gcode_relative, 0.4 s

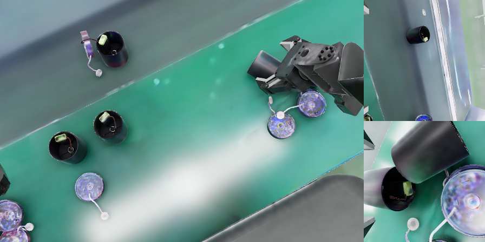R 339 -266 62, 51 12 -85, -50 85 -18, 87. L 364 344 167, 80 -17 -57, -23 -97 -3, 107. Camera 153 33 786, 21 -9 -97, -42 -91 0

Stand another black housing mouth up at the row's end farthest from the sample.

T1 G91 G1 X13.8 Y4.9 Z-27.1 A-3.7 B-2.0 C0.3 S86.5
